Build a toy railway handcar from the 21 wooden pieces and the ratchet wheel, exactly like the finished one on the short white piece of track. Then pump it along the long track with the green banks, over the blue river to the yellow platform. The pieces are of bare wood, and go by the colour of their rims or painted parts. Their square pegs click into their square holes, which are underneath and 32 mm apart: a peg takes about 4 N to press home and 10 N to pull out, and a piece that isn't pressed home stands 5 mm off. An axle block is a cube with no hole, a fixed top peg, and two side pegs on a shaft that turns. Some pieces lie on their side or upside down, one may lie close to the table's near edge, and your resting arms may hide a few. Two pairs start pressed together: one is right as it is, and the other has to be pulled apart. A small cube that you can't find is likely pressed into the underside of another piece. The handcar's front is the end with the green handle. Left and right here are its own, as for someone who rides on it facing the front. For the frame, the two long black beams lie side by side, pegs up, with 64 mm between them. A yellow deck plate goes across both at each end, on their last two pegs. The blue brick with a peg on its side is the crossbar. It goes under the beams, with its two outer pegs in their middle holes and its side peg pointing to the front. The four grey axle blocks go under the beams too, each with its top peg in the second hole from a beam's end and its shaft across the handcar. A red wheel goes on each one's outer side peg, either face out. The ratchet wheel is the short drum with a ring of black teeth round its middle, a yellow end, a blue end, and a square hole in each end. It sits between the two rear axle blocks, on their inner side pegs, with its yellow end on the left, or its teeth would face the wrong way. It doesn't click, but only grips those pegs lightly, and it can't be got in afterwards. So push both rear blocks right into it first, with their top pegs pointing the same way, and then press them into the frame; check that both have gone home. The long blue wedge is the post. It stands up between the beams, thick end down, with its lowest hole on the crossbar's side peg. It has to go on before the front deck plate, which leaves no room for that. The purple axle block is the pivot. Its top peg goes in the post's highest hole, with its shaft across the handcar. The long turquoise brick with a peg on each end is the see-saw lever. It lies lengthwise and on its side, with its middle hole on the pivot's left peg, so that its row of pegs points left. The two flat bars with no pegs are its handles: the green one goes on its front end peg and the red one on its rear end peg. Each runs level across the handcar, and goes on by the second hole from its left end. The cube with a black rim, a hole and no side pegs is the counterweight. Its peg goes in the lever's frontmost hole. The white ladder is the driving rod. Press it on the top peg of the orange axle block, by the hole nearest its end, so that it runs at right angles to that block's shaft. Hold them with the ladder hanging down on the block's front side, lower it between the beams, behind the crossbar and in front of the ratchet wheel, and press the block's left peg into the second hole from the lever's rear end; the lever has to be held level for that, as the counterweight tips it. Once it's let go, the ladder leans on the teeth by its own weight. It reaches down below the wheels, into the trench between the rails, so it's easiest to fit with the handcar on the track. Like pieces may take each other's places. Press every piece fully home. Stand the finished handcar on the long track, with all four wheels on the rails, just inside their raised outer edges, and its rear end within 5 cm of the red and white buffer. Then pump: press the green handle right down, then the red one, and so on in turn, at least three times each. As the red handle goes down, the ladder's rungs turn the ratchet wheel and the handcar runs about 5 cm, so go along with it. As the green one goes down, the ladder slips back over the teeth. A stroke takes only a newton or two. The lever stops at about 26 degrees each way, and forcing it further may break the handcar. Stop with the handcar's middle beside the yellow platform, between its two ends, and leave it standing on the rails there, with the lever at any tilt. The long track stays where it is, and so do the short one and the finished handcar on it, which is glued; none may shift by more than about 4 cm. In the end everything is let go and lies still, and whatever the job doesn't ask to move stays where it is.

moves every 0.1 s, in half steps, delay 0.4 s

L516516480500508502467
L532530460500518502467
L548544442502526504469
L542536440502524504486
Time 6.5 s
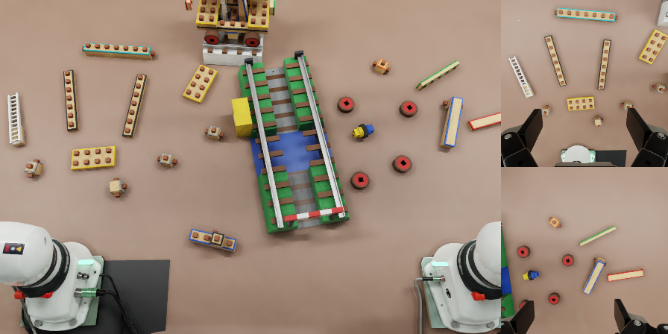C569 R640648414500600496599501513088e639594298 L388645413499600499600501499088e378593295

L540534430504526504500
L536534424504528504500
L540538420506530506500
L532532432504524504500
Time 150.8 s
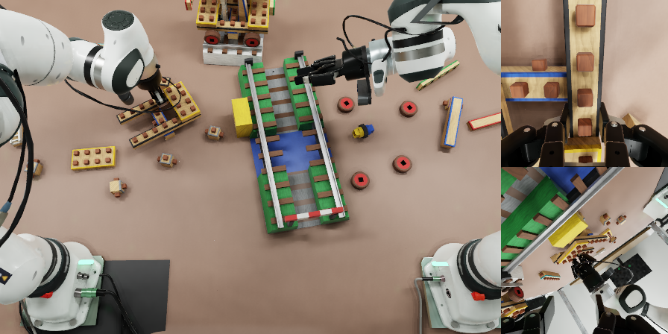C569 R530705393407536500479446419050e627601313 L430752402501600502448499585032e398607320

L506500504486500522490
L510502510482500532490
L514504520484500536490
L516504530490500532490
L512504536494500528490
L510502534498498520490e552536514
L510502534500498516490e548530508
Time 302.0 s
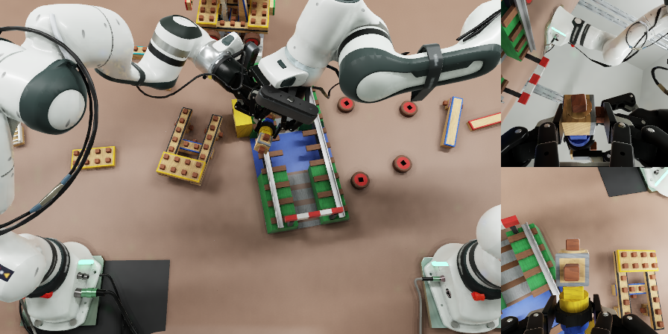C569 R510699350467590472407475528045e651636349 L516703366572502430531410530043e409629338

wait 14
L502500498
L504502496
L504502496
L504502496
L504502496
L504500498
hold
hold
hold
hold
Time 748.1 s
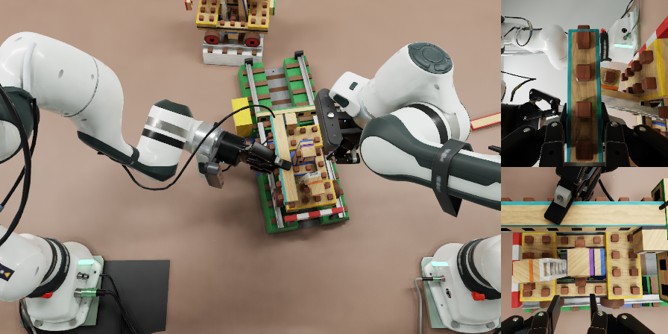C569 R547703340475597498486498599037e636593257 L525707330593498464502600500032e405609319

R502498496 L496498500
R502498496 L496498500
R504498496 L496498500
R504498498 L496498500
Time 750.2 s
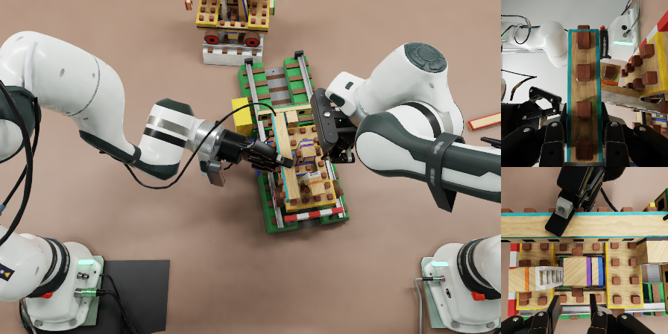C569 R545705340473596497485499599037e635593260 L526707331594498465502600500032e405609320

R494518500 L510496496
R494518500 L510496496
R496516500 L510496496
R498512500 L506498496
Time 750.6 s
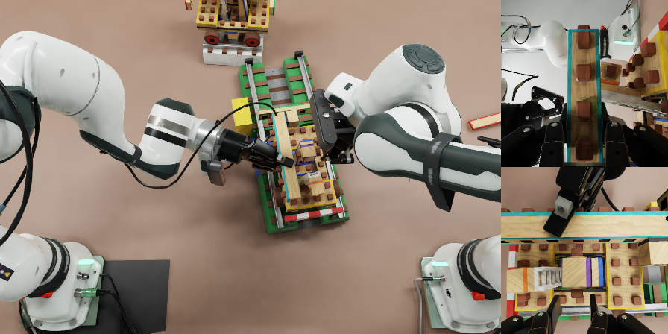C569 R545706340473596497485499599037e634593261 L526707331594498465502600500032e405609320

R498504500 L504498498
hold
hold
R500496500
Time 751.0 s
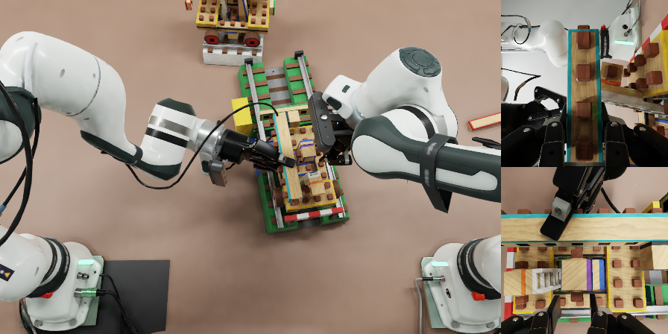C569 R544708340473596497485499599037e634592263 L527706331594499466502600500032e405609319

R500496502
R500496502
R500496502
R500496500
R500496500
R500496500
R500496500500502498463
R500496500500502498463
R502496500500502498465
R504496502500502498483
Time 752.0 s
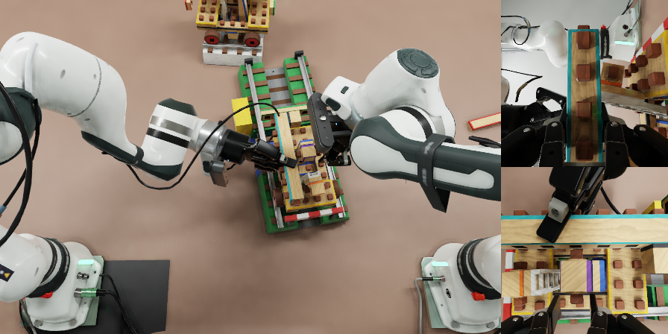C569 R544709340473596496485500599037e633592263 L528706331594499465501600500032e405609319

R504498502500502498487
R504498502500502498487
R504498502500502498487
R504498500
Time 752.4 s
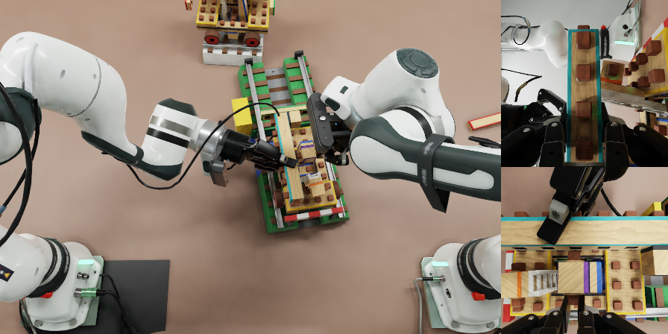C569 R543709340473596496485499599013e633592263 L528706331594499465501600500032e405609319

R504498500
R504498500
R504498500
R504498500
R504498500
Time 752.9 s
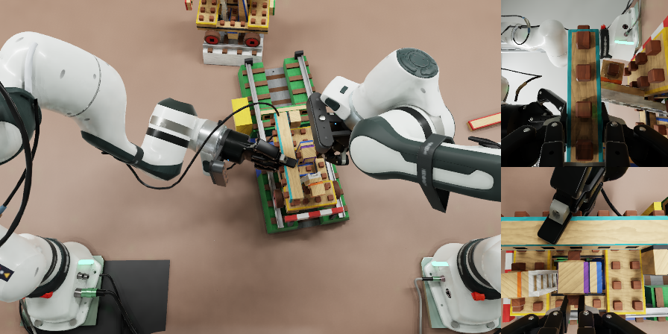C569 R543709340473596497485499599013e633592263 L528706331594499466501600500032e405609319

R504498502
R504498502
R504498502
R504498502
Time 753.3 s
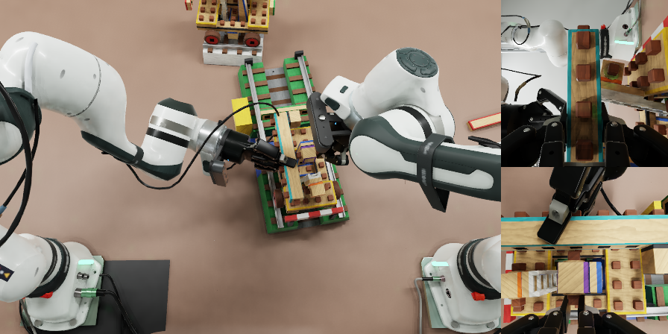C569 R543709340473596496486500599013e633592263 L528706331594499466501600500032e405609319

R504498502
R504498502
hold
hold
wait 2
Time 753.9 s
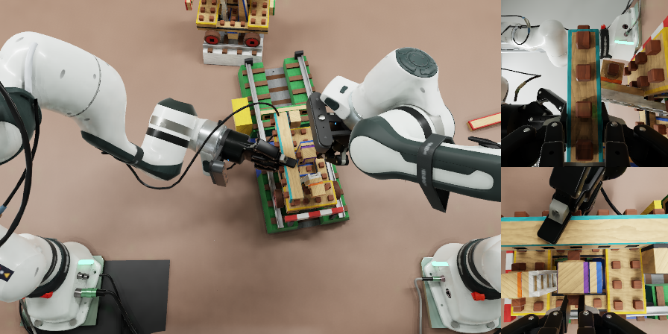C569 R543709340473596496486500599013e633592263 L528706331594499466501600500032e405609319

hold
R502498500 L500500498
L502500496
L504500496
R502500498 L506500494
L508500496
L508500498
L506500500
L506500502
L506500502
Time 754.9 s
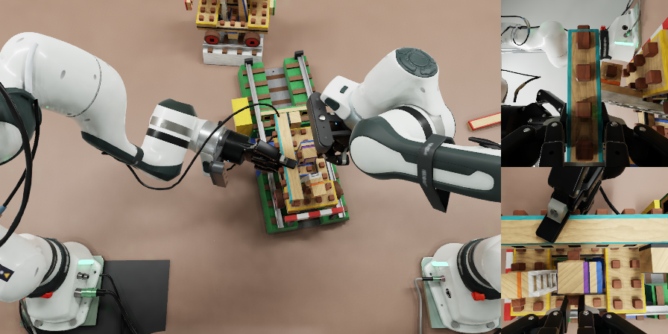C569 R544708340474596496486500599013e633592263 L528706330594499465501600500032e406609319

L506500502
L504500500
L504500500
L504502502
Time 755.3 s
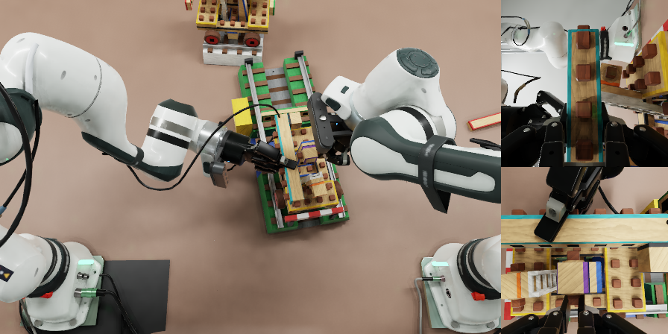C569 R544708340474596497486499599013e633592263 L528706330594499465501600500032e406609319

hold
hold
hold
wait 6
L502502500
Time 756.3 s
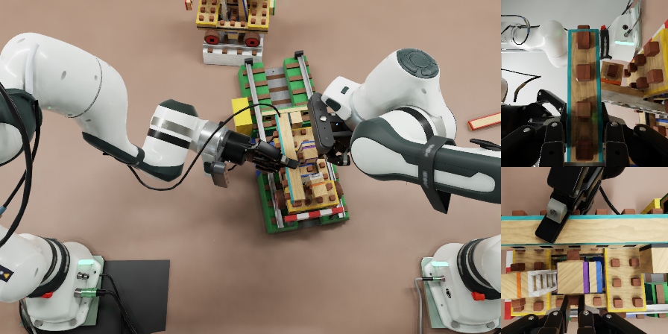C569 R544709340474596497486499599013e633592263 L529706330594499465501600500032e406609319

hold
L504502498
L504502498
L504502500
L504502500
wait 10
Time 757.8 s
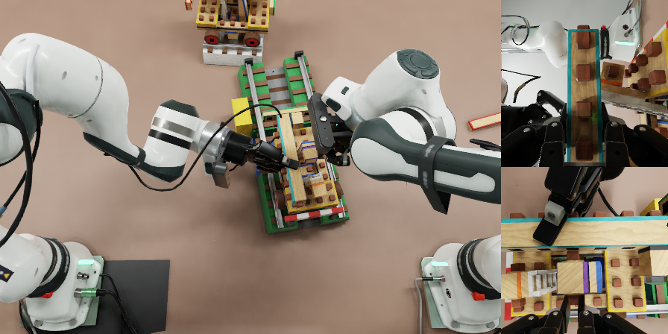C569 R544709340474596497486499599013e633592263 L529706330594499466501600500032e406609319

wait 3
L500498500
L502498500
hold
L504498500
hold
L504500500
L504500502
L506500502
L506500502
L506498502
L506498502
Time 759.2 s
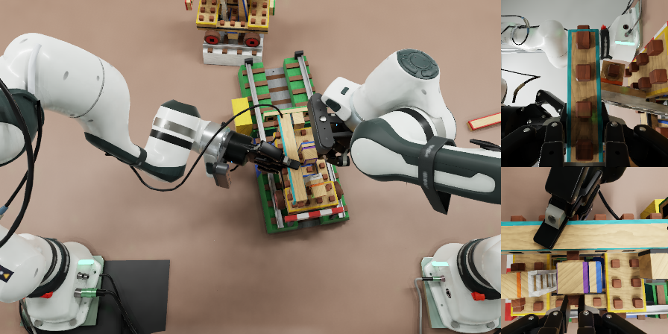C569 R544709340474596497486499599013e633592263 L530706330594499466501600500032e406609319

L504498500
L504498500
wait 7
L502500500
L504500500
R498498500 L506498500
R496498500 L510498500500498502490
R492496498 L512496498
R490494498500498502490 L516492498
R486494496 L516490496502502500490
R482492496500496502490 L516488496502504498490
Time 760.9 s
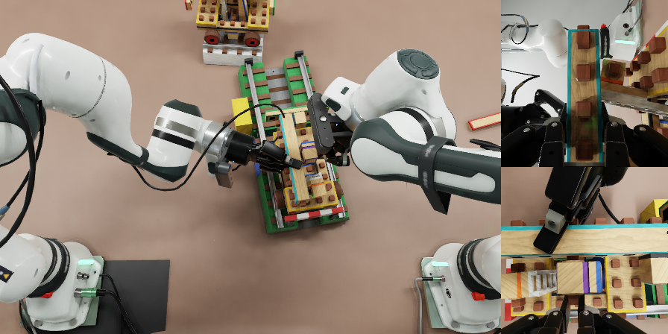C569 R544709340473596497486499599013e633592263 L531706330594499466502600501032e407610320

R480492494 L516488494502504500490
R480490494 L516486494500504502490
R480490494 L516486494500502502490
R480490494 L516486494500498502490
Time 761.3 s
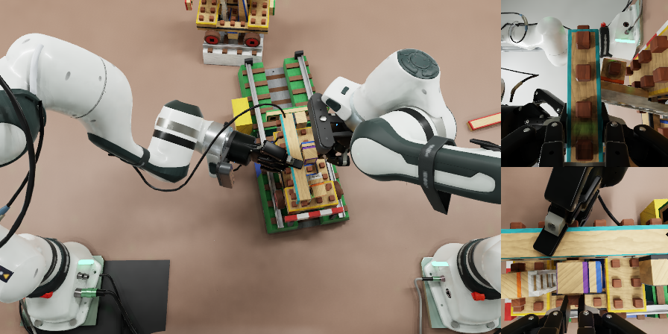C569 R544709340473596497486499599013e633592263 L532706330594499466501600501032e407610319

R480490494 L516486494500498500490
R480490494 L516486494500496498490
R480492496 L512488494502500496490
R478492494 L510488494
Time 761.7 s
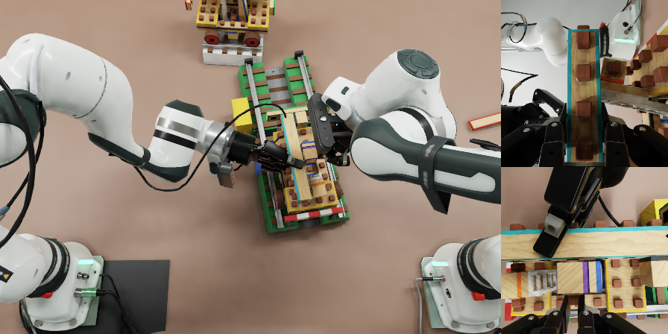C569 R544709340473596497486500599013e633592263 L532706330594500466501600501032e407610319

R482492496 L508490496
R486494498 L504492496502502498490
R490496498 L502494498
R494498500500498502490 L498498500500502500490
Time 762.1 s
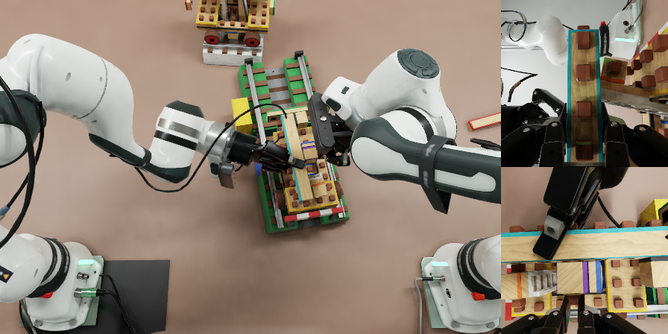C569 R544708340474596497486500599013e633592263 L533706330594500467501600500032e407610319

R496498500
R498500500 L496500500
L494500500
L490500500
L490500500
L490500500
L490500500
L490500500
L490500500
L490500500
L490500498
L492502498
L492502500
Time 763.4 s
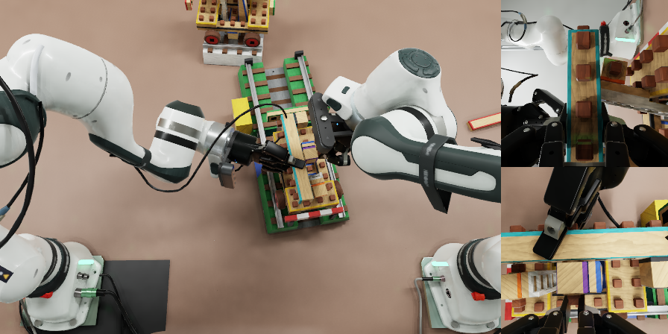C569 R544708340473596496485500599013e634592263 L533706330594499467501600500032e407610319

L494502500
L494502500
L494502500
L496502500
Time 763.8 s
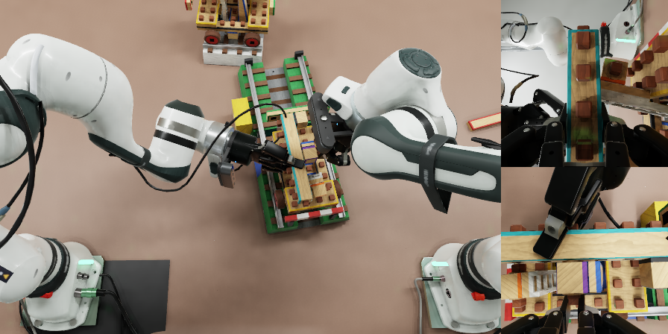C569 R544708340473596496485499599013e634592263 L532706330594499466501600501032e407610319

L496502500
L496502500
L496502500
L496502500
L496502500
L496502500
L496502500
R504504502500502498490 L494504500
R506504502 L494506500
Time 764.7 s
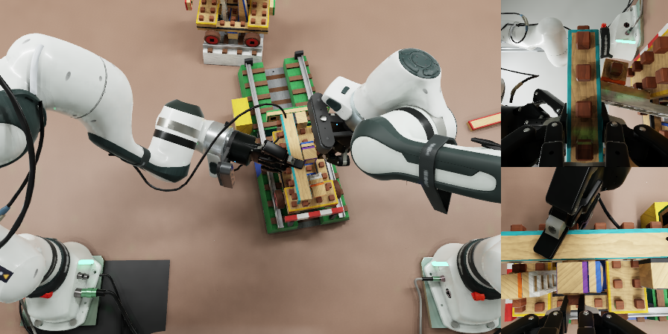C569 R544708340472596496485499599013e634592263 L532706330594499466501600500032e407610319

R510506504 L492506500
R512506504498504496490 L492508502
R512506504 L492506502
R512506504 L492506500
R512506504 L492506500
R512506504 L492506500
R512506504 L492506500
R512506504 L492506500
R512506504 L492506500
R512506504 L492506500
R512506504 L492506500
R512506504 L492506500
R512506504 L492506500
R512506504 L492506500
R512506504 L492506500
R512506504 L492506500
R512506504 L492506500
R508502500498502498490 L494504500
R504500496500500500490 L498502498
R504500496500500500524
R504500496500500500524
R504500498500500500524
R504500496500500498513
R504500494
R504500494 L500500496
R504502494 L500500496
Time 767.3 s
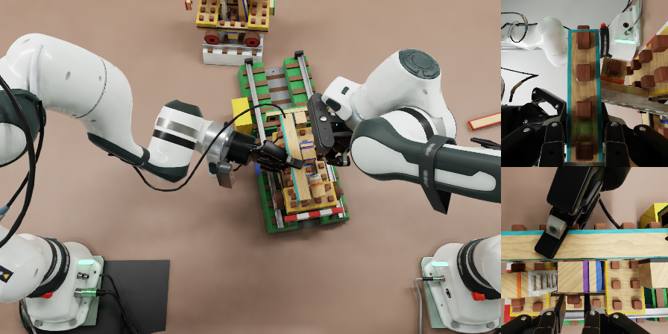C569 R543708340472596497485499599031e634592263 L532706330594499466501600500032e407610319

R504502494 L500500496
R506504494 L500500496
R506504496 L502500496
R506502496 L502500496
R504502498 L502500496
R504502500 L502500496
R506498502 L502500496
R508494504 L502500496
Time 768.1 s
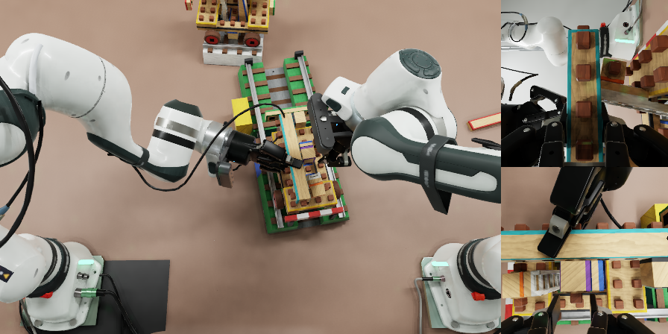C569 R543708339472596496484499599037e634592262 L531706331594499466501600500032e407610319

R512484506 L502500496
R514476506
R520474500504502500500
R524474492506502500500
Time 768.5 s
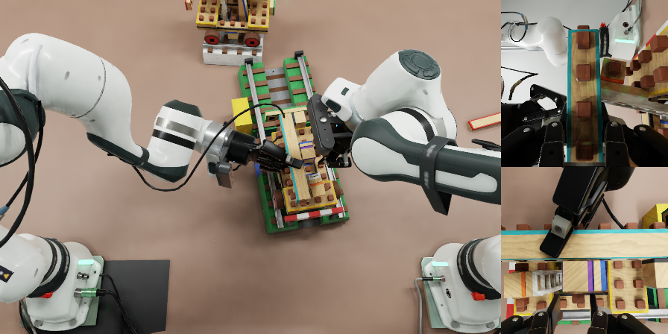C569 R543708339472596496484499599037e634592262 L531706331594499466501600500032e407610319

R532482476512498500500
R536488460516496500500
R536498444522494502500
R534506436524494502500
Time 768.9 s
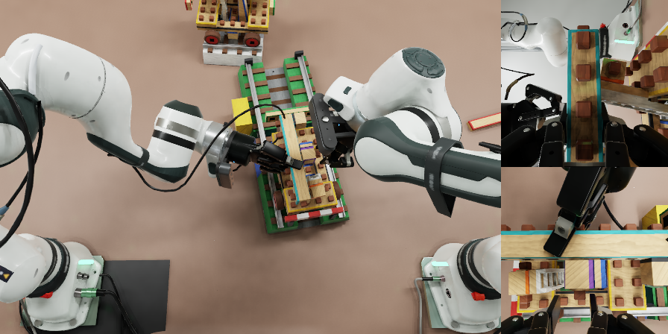C569 R544705338472596497484499599037e635593259 L532706330594500466500600500032e407610319

R522504454520496504500
R516512462520498504500
R508514470516498506500
R502518472514498506500
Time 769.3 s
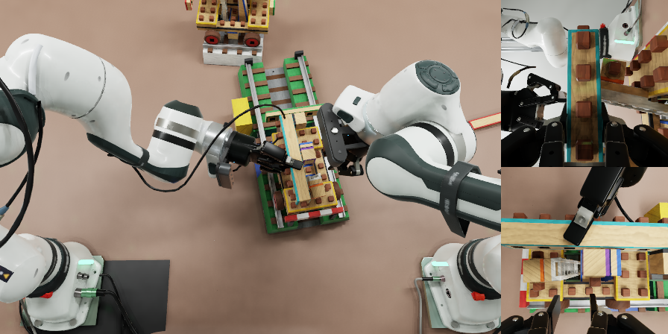C569 R549704333474596502481493598037e640596250 L532706330594500466501600500032e407610319

R498514478510500506500
R494512482508500506500
R492510484508500506500
R490510484508500506500
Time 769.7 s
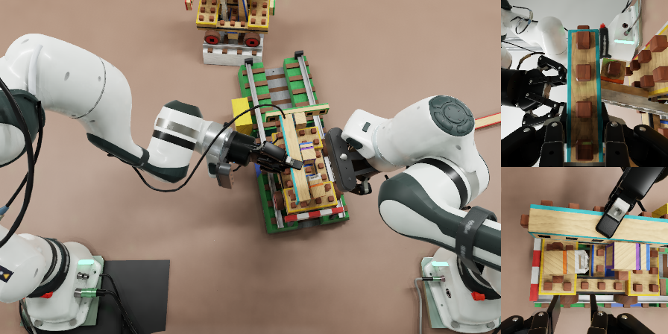C569 R552706326474596510478484596037e646600240 L532706330594500466501600500032e407610319

R490510484508500506500
R490506486506502506500
R490506486506502506500
R490504486506500506500
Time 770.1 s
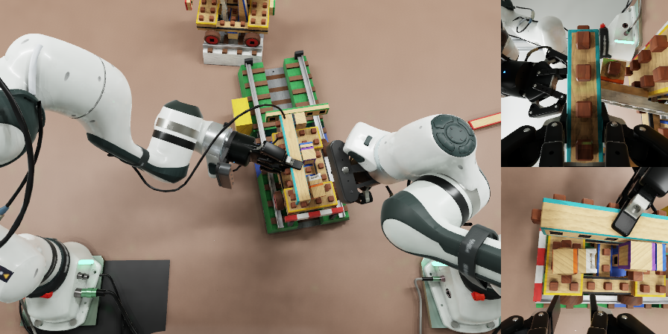C569 R553709323474596513476480595037e649601238 L532706330594500466501600500032e407610319

R490502488504500506500e504508486
R490498490e504508486
R492496494
R492492500
